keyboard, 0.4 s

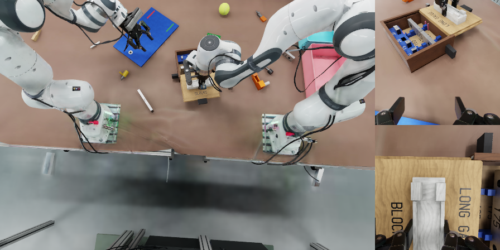R 73 952 445, -3 100 0, -16 0 99, 41. L -212 909 653, 61 73 -31, -45 0 -89, 73. Camera 1035, 0 98 22, 100 0 0

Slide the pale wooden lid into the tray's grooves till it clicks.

R> x41
